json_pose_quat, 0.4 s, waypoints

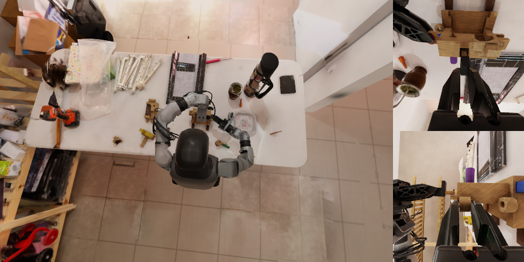R 294 -69 104, 52 86 -1, 0 -1 -100, 14. L 323 -7 164, 17 -3 -99, 1 100 -3, 10. Camera -8 -13 1044, 21 3 -98, 12 -99 -1
{"right": {"position": [0.294, -0.069, 0.104], "rotation": [0.679, -0.683, 0.188, -0.190], "gripper": 0.014}, "left": {"position": [0.323, -0.007, 0.164], "rotation": [0.083, 0.003, 0.996, -0.016], "gripper": 0.010}}

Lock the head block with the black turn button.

{"right": {"rotation": [0.679, -0.684, 0.188, -0.189], "gripper": 0.000}, "left": {"position": [0.323, -0.007, 0.160], "rotation": [0.085, 0.004, 0.996, -0.013], "gripper": 0.000}}
